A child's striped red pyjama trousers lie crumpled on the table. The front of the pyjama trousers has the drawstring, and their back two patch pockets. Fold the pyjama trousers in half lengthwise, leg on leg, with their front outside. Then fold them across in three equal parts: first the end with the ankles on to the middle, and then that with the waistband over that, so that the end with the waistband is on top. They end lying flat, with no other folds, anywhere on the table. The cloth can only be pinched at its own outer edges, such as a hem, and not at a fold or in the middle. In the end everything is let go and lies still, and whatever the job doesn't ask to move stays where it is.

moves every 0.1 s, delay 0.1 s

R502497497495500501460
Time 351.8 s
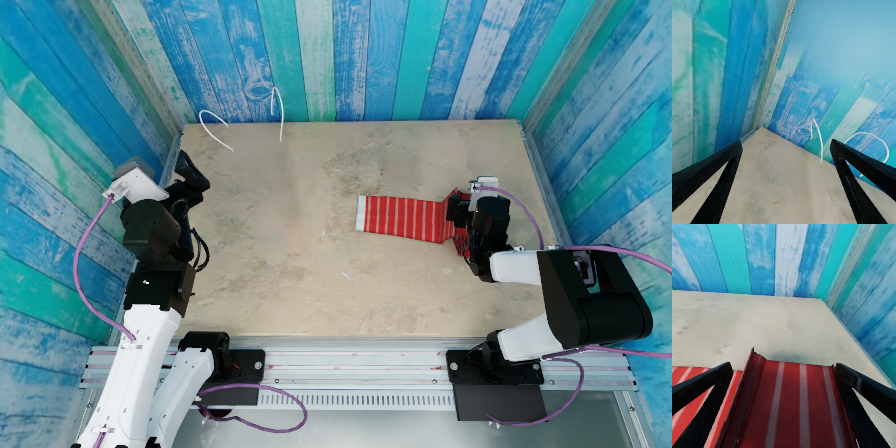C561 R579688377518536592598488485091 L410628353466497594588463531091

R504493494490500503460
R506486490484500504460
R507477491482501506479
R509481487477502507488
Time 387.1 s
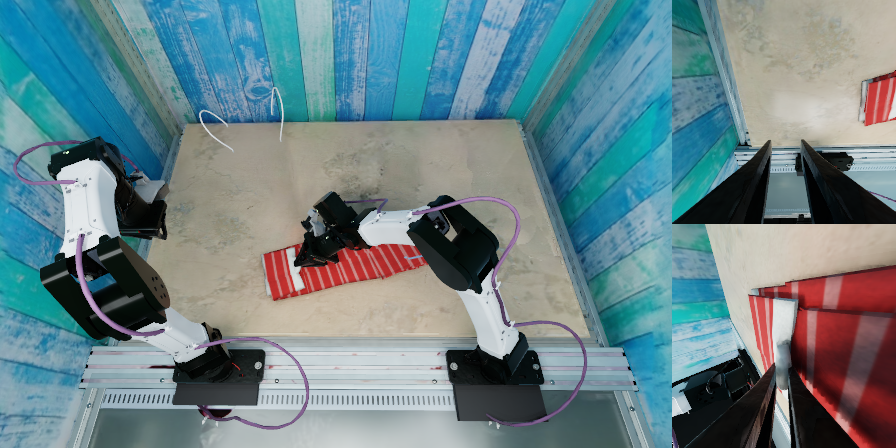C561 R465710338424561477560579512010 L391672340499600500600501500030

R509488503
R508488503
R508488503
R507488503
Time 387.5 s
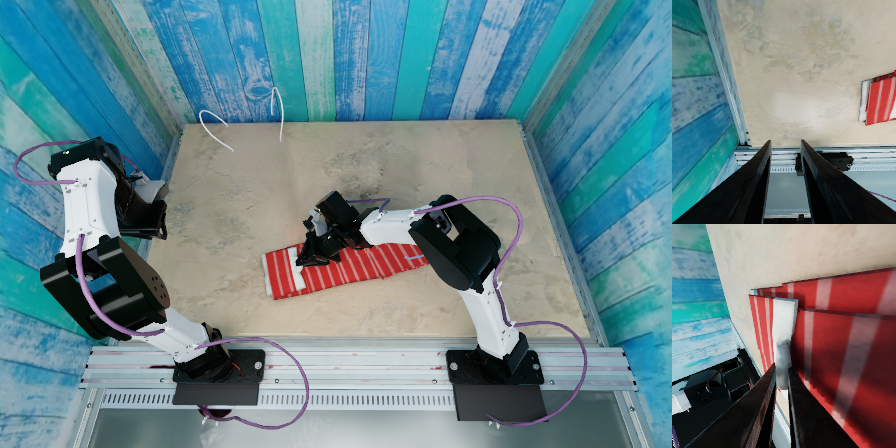C561 R466710338424561477560579512010 L391672340499600500600501500030

R504489501
R501491499
R499496498
hold
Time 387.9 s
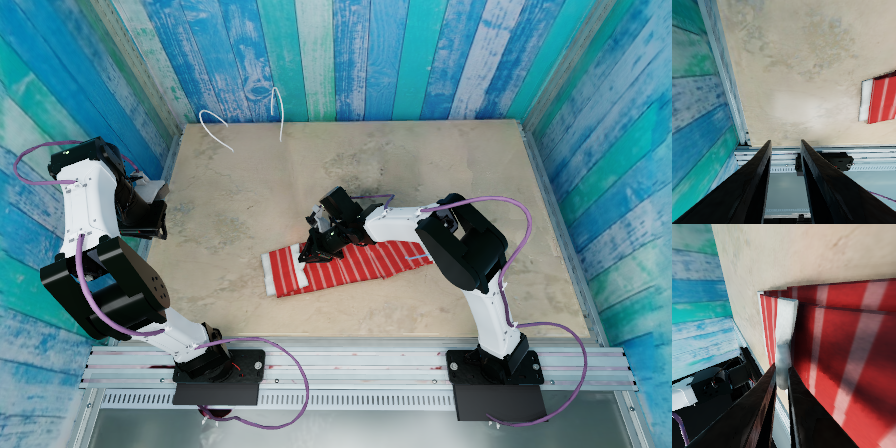C561 R467707339424561477559579512010 L391672340499600500600501500030

hold
hold
hold
R502502501502500493492
R505504503504500487492
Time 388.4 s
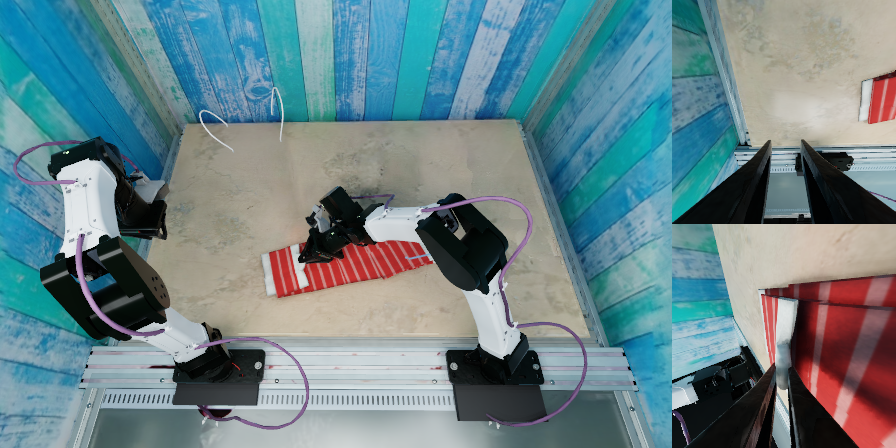C561 R468707339424561477559579512010 L391672340499600500600501500030

R507504506506500481492
R508502511509501477492
R511506509509500474492
R515511504508500471492
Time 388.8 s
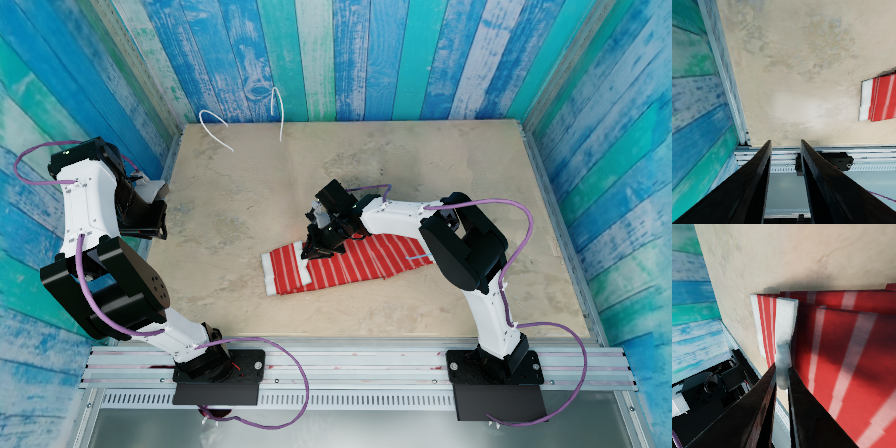C561 R469706341433571480569570515010 L391672340499600500600501500030

R518516503507500469492
R521521503507501468492
R523525503506501466492
R525528502505501465492
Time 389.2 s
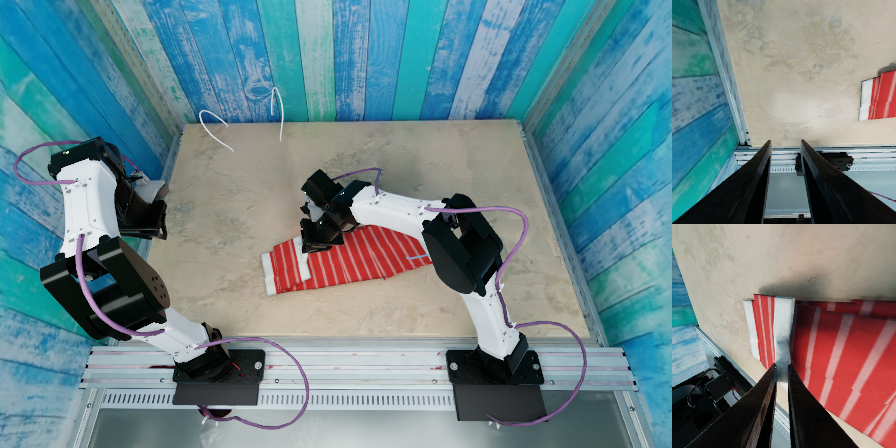C561 R471702344449585487582553521010 L391672340499600500600501500030

R525526502505501467492
R526524501505501469492
R526523500505501472492
R524521501504500474492
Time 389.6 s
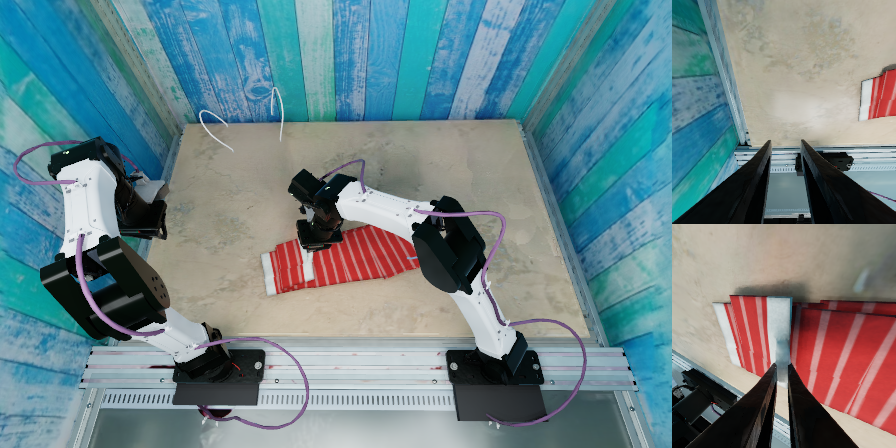C561 R474704345469595491592533523009 L391672340499600500600501500030

R523521502504501475492
R521519502504501476492
R519519500503500480492
R516518498502501484492
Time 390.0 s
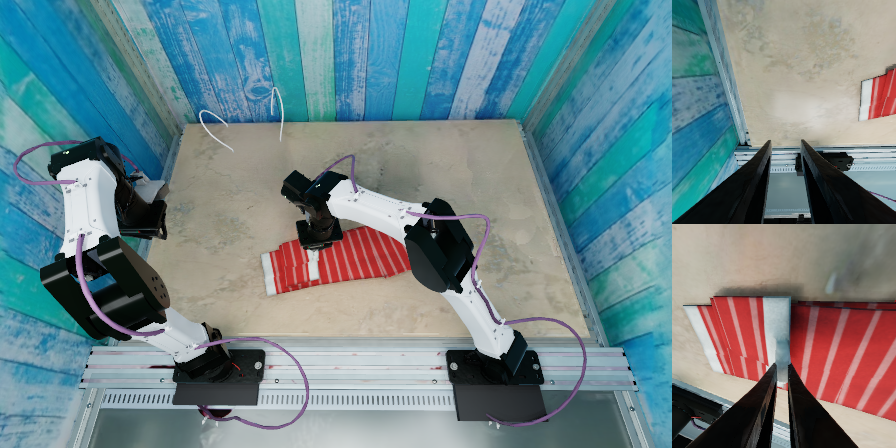C561 R477704346483598495595518524009 L391672340499600500600501500030

R514518498501501487492
R511517499501501489492
R509517500501501490492
R507516500502501491492
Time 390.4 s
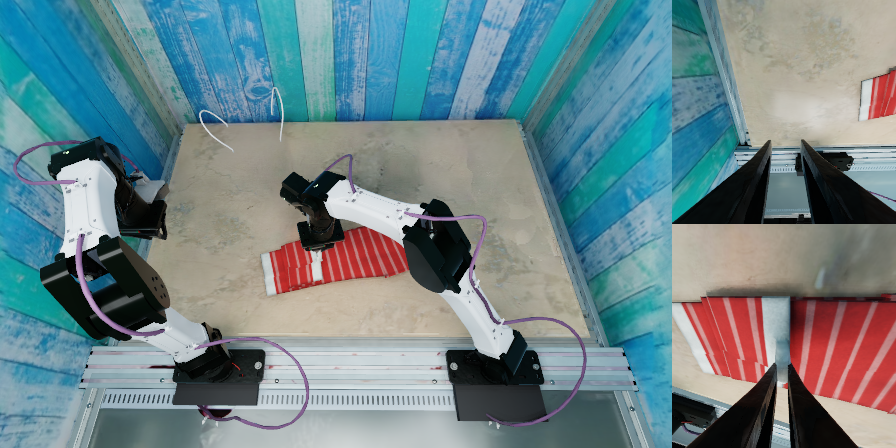C561 R479705346487599495596513524009 L391672340499600500600501500030

R506515499501501492492
R505509499501501494492
R503503501501501497492
R502499502
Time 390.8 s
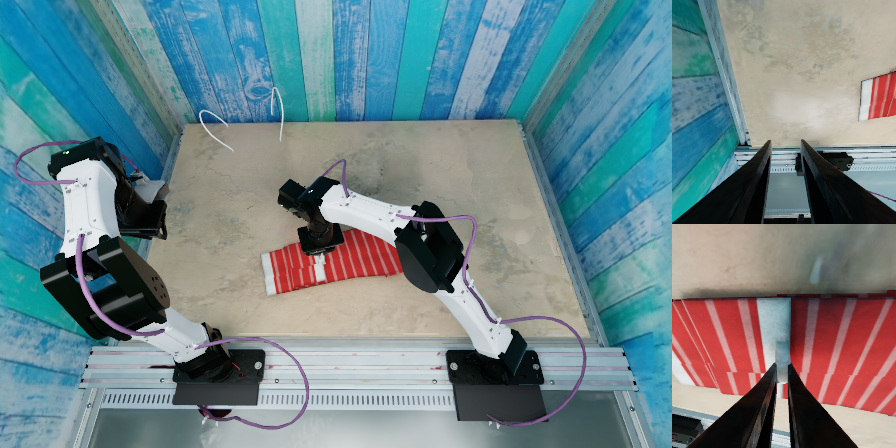C561 R480709345495600496597506525009 L391672340499600500600501500030

R501498501
hold
hold
hold
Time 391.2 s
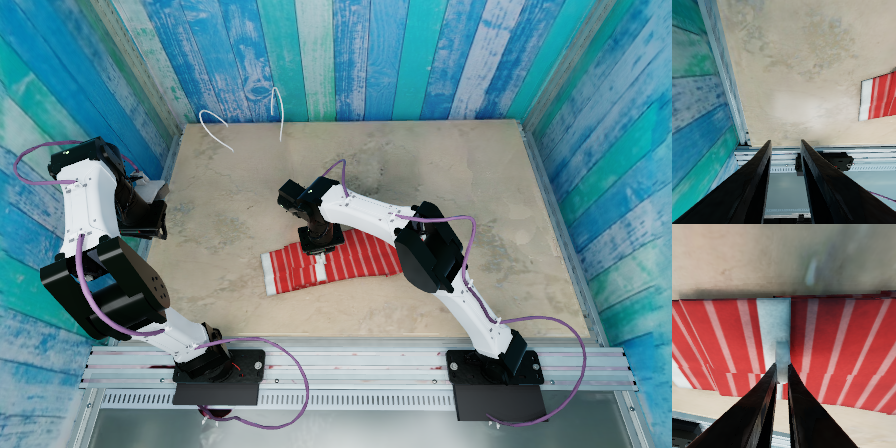C561 R481709345496600497597505524009 L391672340499600500600501500030

R504499501500500499492
R508500502501500497492
R511501502501500496492 L514504502500499500500
R513502503501500496492 L529507503500497500500
R511501502500500497492 L528508502
R509501501 L535507501500497500500
